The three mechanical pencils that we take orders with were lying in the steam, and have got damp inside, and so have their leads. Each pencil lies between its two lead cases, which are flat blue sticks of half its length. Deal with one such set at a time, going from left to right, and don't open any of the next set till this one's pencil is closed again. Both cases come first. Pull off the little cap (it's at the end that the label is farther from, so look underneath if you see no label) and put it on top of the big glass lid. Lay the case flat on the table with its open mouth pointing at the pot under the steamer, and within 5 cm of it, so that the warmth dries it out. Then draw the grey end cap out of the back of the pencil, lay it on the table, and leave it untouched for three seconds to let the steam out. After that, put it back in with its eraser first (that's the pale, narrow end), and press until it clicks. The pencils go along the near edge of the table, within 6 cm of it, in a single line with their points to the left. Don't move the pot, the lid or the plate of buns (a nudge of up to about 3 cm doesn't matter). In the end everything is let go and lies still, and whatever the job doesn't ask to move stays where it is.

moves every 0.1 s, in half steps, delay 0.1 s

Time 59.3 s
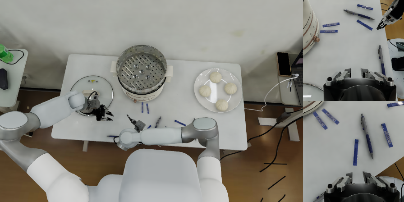C569 R487836321521594527578500438026e561742305 L444826344550586495493498400026e374697294

R501498508506508498500
hold
hold
R504500502
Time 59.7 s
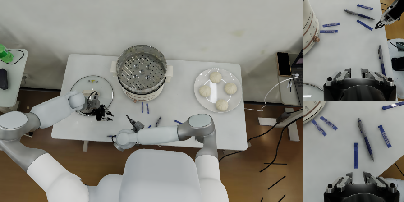C569 R487836321522593528576501435026e558739308 L444826344550586495493498400026e374697294

R504500502
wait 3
R505506508
R509514513
R516524523
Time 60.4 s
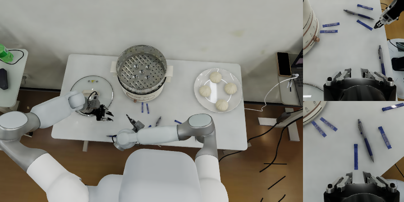C569 R487836322523593529576501435026e558739308 L444826344550586495493498400026e374697294

R520532526
R520534520
R515532511
R506522503e498504498
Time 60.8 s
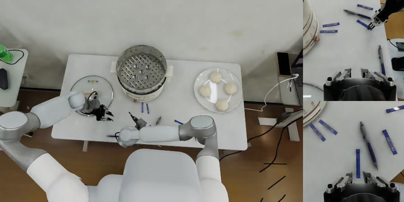C569 R490842327523593529576501435026e560741306 L444826344550586495493498400026e374697294

R504512500
R502504502500500498474
R500504500500500500474
R500504498500500500483
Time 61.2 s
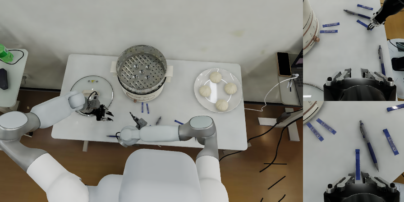C569 R491844327523593528576501435013e560742306 L444826344550586495493498400026e374697294

R500502498500500500491
R500488498500500500491
R500472498500500500491
R500454502496492500491
